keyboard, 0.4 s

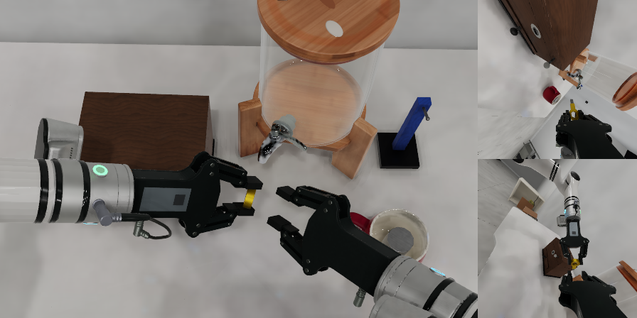R 51 555 210, -67 38 64, 25 -70 67, 30. L 7 549 224, 86 48 18, 25 -70 67, 26. Camera 768, 0 90 44, 100 0 0

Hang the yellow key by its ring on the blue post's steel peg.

R> a23 f11 w24 q1 L> x26
